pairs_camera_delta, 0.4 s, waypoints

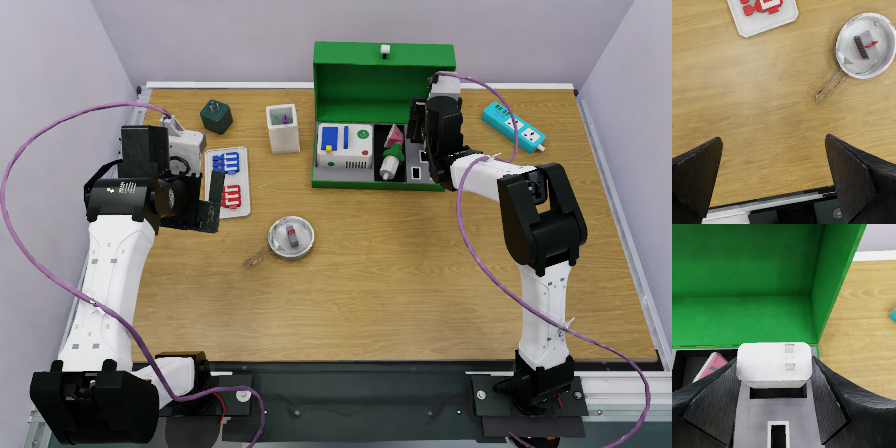R 207 -241 1111, 3 -69 72, 100 4 -1, 53. L -251 -15 863, 9 -9 99, 99 14 -8, 82. Camera 947, 0 -49 -87

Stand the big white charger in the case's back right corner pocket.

R: position x=-1 y=+10 z=+9 rotation rx=-1.1 ry=-0.2 rz=-0.4 grip=-40 | L: position x=+0 y=+0 z=+0 grip=+1
